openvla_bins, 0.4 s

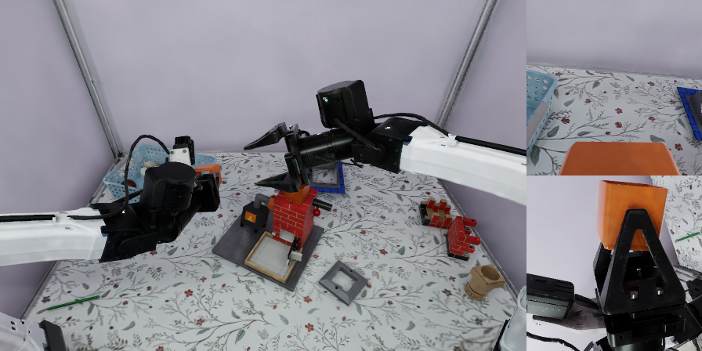R -10 -21 585, -93 22 30, 31 91 29, 73. L -125 7 668, 21 -41 89, 97 -6 -25, 48. Camera 678, -1 -77 -64

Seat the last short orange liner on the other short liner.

128 128 128 128 128 128 202 143 131 110 134 144 121 94
